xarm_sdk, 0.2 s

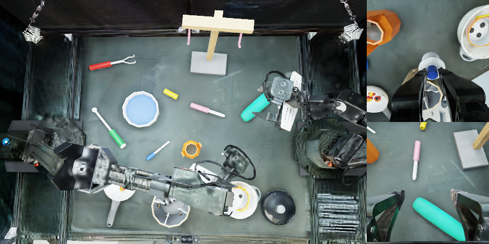R 135 -207 163, 16 62 -76, 97 -25 0, 64. L -108 -54 152, 0 1 -100, -62 -78 -1, 14. Camera -3 -5 843, 11 3 -99, 1 -100 -3
right.set_servo_cartesian([135.3, -207.3, 163.5, 179.9, -40.1, 75.4])
right.set_gripper_position(838)
left.set_servo_cartesian([-107.9, -54.5, 152.4, -179.3, 0.6, -38.5])
left.set_gripper_position(188)

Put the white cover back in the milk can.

right.set_servo_cartesian([135.4, -207.3, 163.4, 179.9, -40.1, 75.3])
right.set_gripper_position(850)
left.set_servo_cartesian([-82.4, -48.0, 165.8, -179.8, 0.2, -48.5])
left.set_gripper_position(0)
